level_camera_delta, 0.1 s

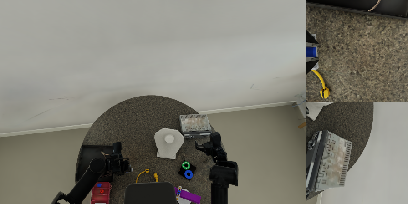R 307 1217 427, -25 58 77, 95 0 31, 107. L -142 1308 259, 17 98 2, 97 -17 17, 17. Camera 1388, 1 88 48, 100 -1 0

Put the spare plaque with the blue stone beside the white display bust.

L524500527500496501483
